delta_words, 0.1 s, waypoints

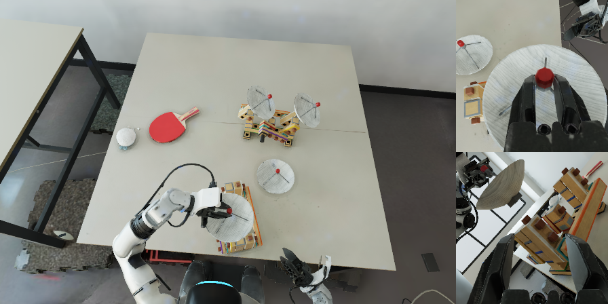R 195 912 107, -67 -23 70, 35 74 57, 49. L 10 766 208, 86 50 -4, -1 -5 -100, 17. Camera 1050, 1 88 47, 100 -1 0

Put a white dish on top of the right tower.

R right 3 up 4 near 3 tipaway 2 tipright 2 open 1 L right 12 up 5 near 7 tipnear 1 cw 2 tipright 1 close 17
